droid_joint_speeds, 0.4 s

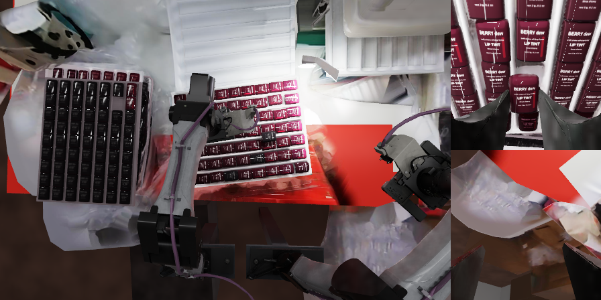R joints -43 109 110 -91 0 -90, 229 -395 281, -2 1 -100, 73 -68 -2, 87. L joints -5 118 90 -62 13 76, 377 93 138, -2 -22 -97, -99 -14 5, 30. Camera 295 -2 939, 4 6 -100, 0 -100 -6

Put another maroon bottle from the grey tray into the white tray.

[0.00, 0.00, 0.00, 0.00, 0.00, 0.00, 0.00, 0.00, 0.00, 0.00, 0.00, 0.00, 0.00, 0.72]
